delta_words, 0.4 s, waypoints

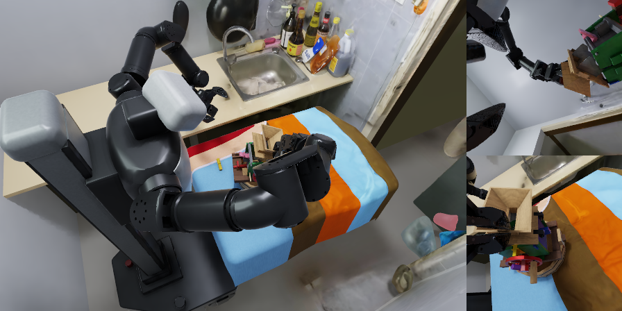R 153 881 632, -22 84 49, -16 47 -87, 3. L -47 808 786, 64 -38 -67, 50 -45 74, 92. Camera 1146, 0 82 57, 100 0 0

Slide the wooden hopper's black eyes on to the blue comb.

R left 4 down 1 away 1 tipright 3 close 3 L right 0 close 1
